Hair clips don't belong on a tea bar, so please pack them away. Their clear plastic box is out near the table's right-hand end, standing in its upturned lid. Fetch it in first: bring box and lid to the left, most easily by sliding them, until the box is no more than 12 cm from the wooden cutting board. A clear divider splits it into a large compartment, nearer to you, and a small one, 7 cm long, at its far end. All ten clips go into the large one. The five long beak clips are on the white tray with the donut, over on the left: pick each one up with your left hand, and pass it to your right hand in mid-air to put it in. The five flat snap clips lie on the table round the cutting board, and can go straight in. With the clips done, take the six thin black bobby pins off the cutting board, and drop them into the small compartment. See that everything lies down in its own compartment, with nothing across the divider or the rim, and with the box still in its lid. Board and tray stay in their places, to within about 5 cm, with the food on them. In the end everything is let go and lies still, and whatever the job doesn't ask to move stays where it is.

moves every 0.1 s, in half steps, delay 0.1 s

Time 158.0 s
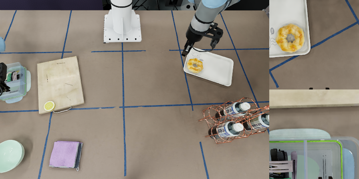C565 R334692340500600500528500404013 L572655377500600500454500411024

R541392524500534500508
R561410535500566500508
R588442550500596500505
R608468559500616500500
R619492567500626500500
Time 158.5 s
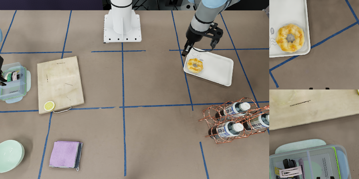C565 R341678343500600500506500400020 L572655377500600500454501411024

R625506570500632500500
R631524572500632500500
R635536574500630500500
R637552574500632500500
R635566574500632500500
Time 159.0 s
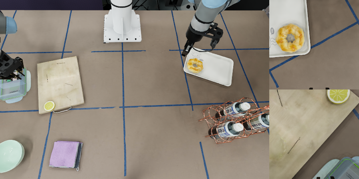C565 R359680353500600500442500418020 L572655377500600500454501411024

R617582563500612500500
R600594554500594500500
R570590539500564500500
R543586526500538500500
R523562515500520500500
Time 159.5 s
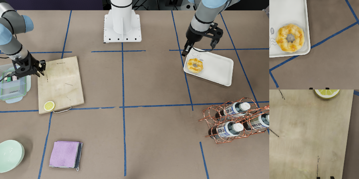C565 R376691362500600500408500460020 L572655377500600500454501411024

R512540509500510500500
R506524504
R504512502
R502508502
R502504502
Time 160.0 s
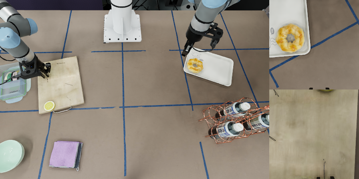C565 R378697363500600500406500466020 L572655377500600500454501411024

hold
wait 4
R502474504500498500500
R504450508
R513444527500462500500
R518448541500428500500
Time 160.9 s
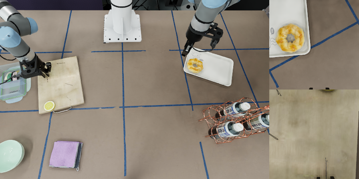C565 R378695364500600500406500466020 L572655377500600500454501411024

R525462557500398500500
R533476572500376500500
R536484582500366500500
R540488586500360500500
R538494586500358500500
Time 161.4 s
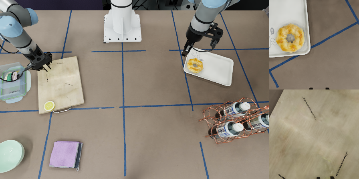C565 R382690373500600500435500424020 L572655377500600500454501411024

R538498582500358500500
R535514576500372500500
R533530570500388500500
R524544551500420500500
R516554535500450500500
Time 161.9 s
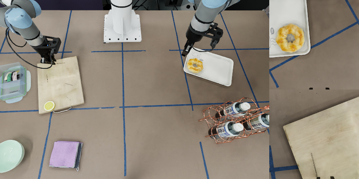C565 R388691385500600500499500400020 L572655377500600500454501411024

R507546520500472500500
R504532510500486500500
R502518504500494500500
R502510502
R500504502
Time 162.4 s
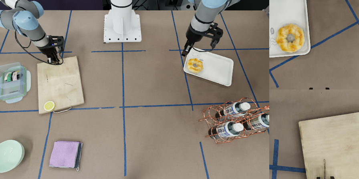C565 R390697388500600500515500401020 L572655377500600500454501411024

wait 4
R500504500
R500508500
R500510500
R500510500
R502506498
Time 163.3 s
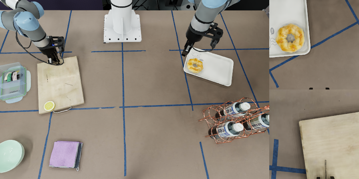C565 R390698388500600500516500401020 L572655377500600500454501411024

R502504498
hold
hold
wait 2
R500500500500500498480
R500500500500500498480
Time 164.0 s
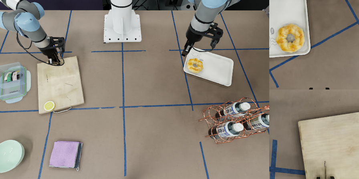C565 R390699388500600500516500401020 L572655377500600500454501411024

R500498500500500500480
hold
R496500500500500500487
hold
hold
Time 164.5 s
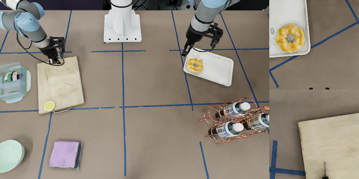C565 R390699388500600500516500401001 L572655377500600500454501411024

hold
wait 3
R500474498
R498448498
R473418469
R449396440500498500499
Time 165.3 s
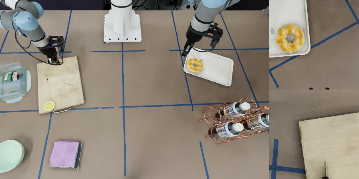C565 R389696388501600500516500401001 L572655377500600500454501411024

R414404400500494500499
R388416369500492500499
R367432346500490500499
R355444333500490500499
R343452333500490500499
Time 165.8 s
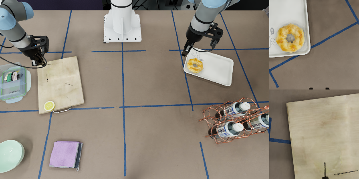C565 R376683372500600500519500402001 L572655377500600500454501411024

R333458336500490500499
R322468350500490500499
R314476360500490500499
R329506384500490500499
R346536403500490500499
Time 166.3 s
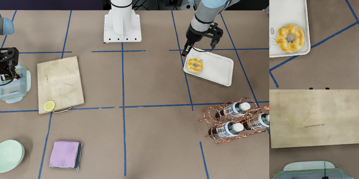C565 R351678349500600500524500403001 L572655377500600500454501411024

R389572433500494500499
R426598457
R459600476
R479592487
R492568496
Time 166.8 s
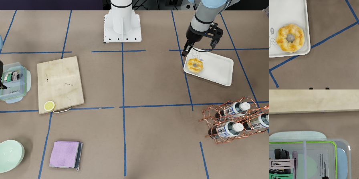C565 R335688339500600500527500404001 L572655377500600500454501411024

R498544498
R502524498
R502512500
R504506500
R502504500
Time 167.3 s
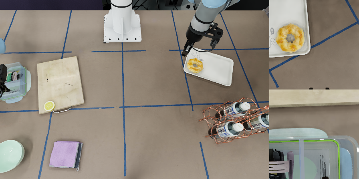C565 R334695338500600500527500404001 L572655377500600500454501411024

hold
hold
hold
hold
R500498500500500500514
R500498500500500500511
